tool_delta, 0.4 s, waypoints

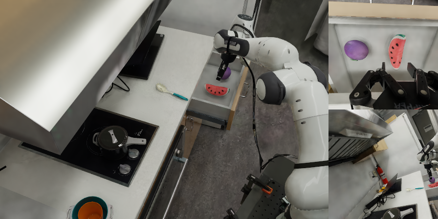R 283 1092 1177, -18 98 1, -34 -6 -94, 60. Camera 1243, 0 76 65, 100 0 0

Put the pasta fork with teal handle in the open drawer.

R455596434503501507490
